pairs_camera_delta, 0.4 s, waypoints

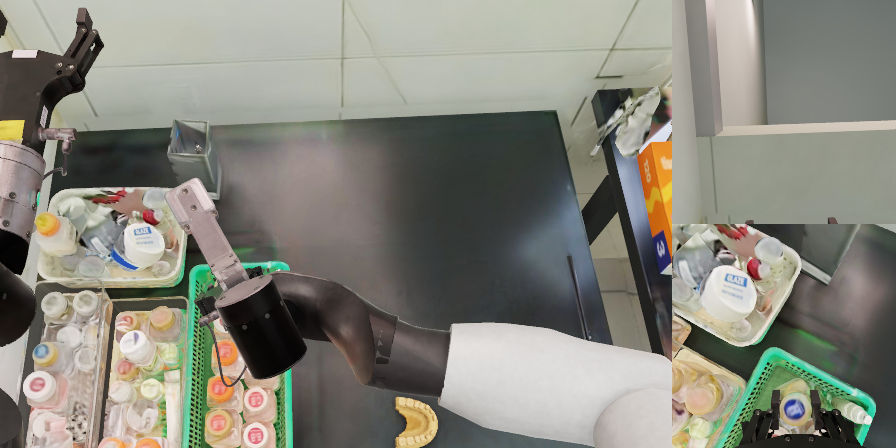R -141 78 868, -29 -7 95, 86 -45 23, 28. L -265 -177 607, 0 -91 42, 100 0 0, 71. Camera 897, 0 -44 -90

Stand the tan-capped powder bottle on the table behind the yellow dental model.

R: position x=+13 y=-39 z=-73 rotation rx=+0.2 ry=-0.2 rz=+0.1 grip=-28 | L: position x=+0 y=+0 z=+0 rotation rx=+0.1 ry=+0.0 rz=+0.0
